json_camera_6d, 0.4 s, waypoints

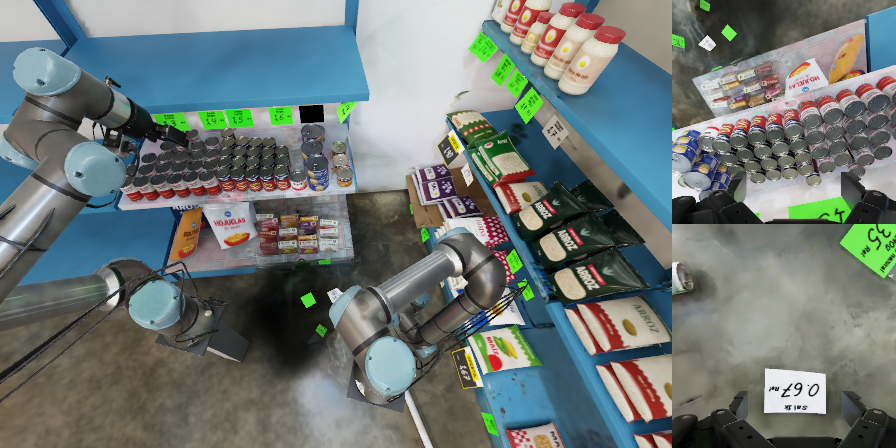R 343 463 1398, 0 55 84, -14 -83 54, 88. L -443 -222 758, 10 8 99, -98 -19 11, 88. Camera 1453, 0 -55 -84
{"right": {"position": [0.343, 0.463, 1.398], "rotation": [-0.990, 0.117, -0.077, -0.141, -0.827, 0.544], "gripper": 0.088}, "left": {"position": [-0.443, -0.222, 0.758], "rotation": [-0.198, 0.979, -0.055, -0.975, -0.191, 0.113], "gripper": 0.088}}

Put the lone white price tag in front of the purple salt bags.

{"right": {"position": [0.342, 0.474, 1.418], "rotation": [-0.992, 0.107, -0.073, -0.129, -0.828, 0.545], "gripper": 0.088}, "left": {"position": [-0.443, -0.222, 0.758], "rotation": [-0.198, 0.979, -0.055, -0.975, -0.191, 0.113], "gripper": 0.088}}
